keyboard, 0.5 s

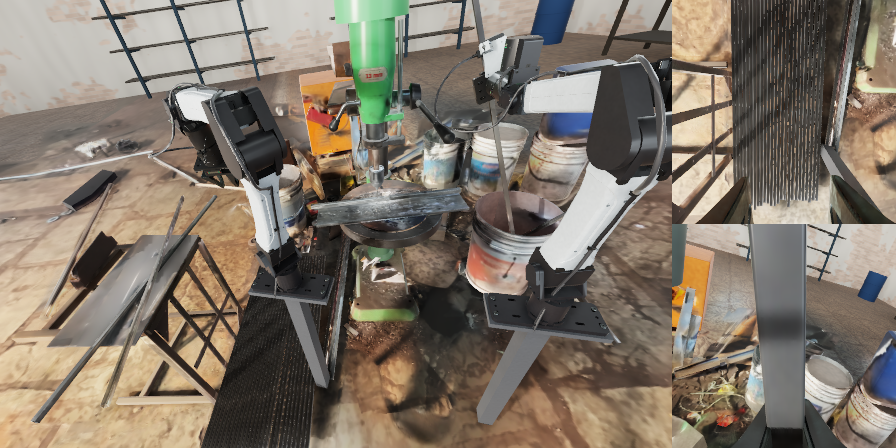R 382 204 831, 12 5 99, 94 -33 -10, 13. L -346 360 693, -2 95 30, 100 2 1, 39. Camera 569, -7 62 78, 99 12 0

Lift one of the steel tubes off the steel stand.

R> d9 f58 w45 k5 x13 L> a67 f19 s19 k4 q4 l1
